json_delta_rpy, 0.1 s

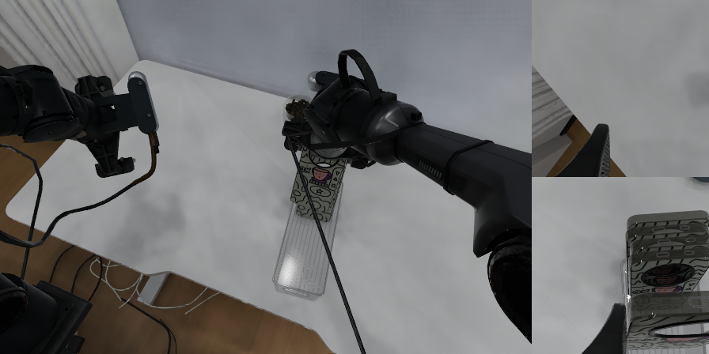R 395 -15 244, 44 6 -89, 4 -100 -4, 80. L 289 317 274, 50 21 -84, -67 -52 -53, 97. Camera 19 -41 713, 51 19 -84, 34 -94 0

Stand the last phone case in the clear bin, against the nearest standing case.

{"right": {"position": {"x": 4.7, "y": 1.2, "z": -3.7}, "grip": 0.70}, "left": {"grip": 1.00}}
